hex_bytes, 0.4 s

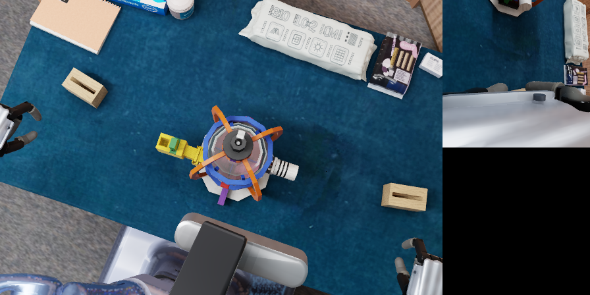R 373 1079 -40, -35 76 55, 29 -47 83, 22, tips -23 85 132, -28 125 132, -29 84 76, -47 87 73, -63 88 64. L -389 1053 223, 72 69 8, 29 -41 87, 24, tips 32 86 132, 37 129 131, 36 85 76, 53 87 71, 71 91 66. Camera 1363, 0 99 17, 100 0 0

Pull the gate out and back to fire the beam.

done
